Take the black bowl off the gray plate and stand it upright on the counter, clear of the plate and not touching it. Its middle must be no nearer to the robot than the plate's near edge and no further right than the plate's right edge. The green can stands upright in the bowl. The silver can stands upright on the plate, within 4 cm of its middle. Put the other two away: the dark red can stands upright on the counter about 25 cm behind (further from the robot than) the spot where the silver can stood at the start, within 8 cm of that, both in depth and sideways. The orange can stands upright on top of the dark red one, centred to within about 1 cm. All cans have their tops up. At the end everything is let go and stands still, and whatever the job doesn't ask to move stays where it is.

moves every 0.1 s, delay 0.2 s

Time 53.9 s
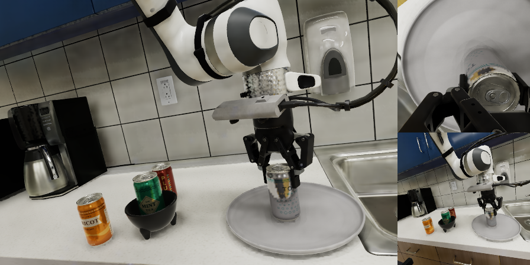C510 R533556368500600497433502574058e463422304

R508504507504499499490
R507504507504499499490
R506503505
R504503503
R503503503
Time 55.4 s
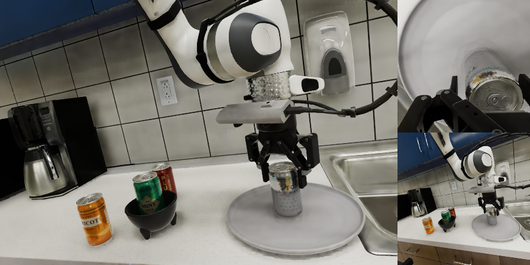C510 R535558369500600499432500573085e464422305

R493455505501499500500
R483444506500497500500
R469450510500495500500
R457461515501494500500
R450476518501493499500
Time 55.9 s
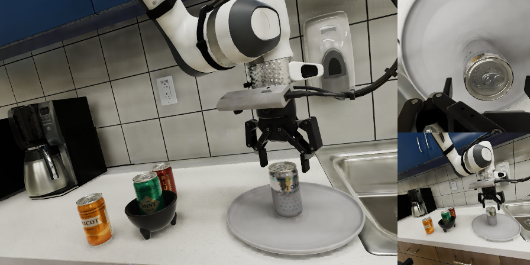C510 R535548373501600502431500572088e461421303

R446487517500493499500
R446492516500493499500
R448492516501493498500
R451492517502493497500
R452491517503493497500
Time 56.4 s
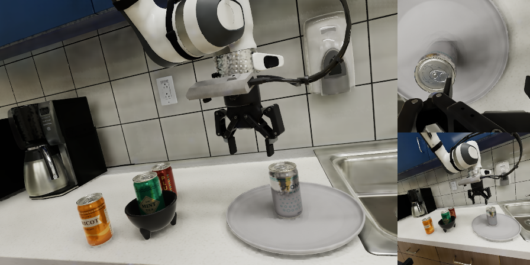C510 R519544383501600504423499563088e455419299

R452491517503493497500
R452491517503493497500
R452492517503493497500
R452492517503493497500
R453492517504493497500
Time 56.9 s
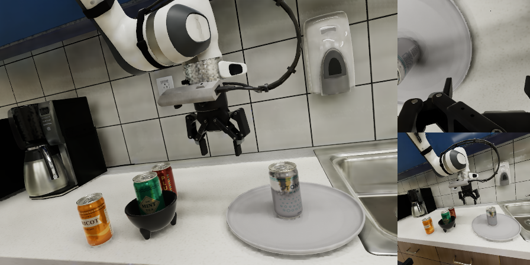C510 R503544392503600507416499554088e451418299

R453492517504493497500
R453492517503494497500
R453492517503494497500
R454492517503494497500
R456493517503494496500
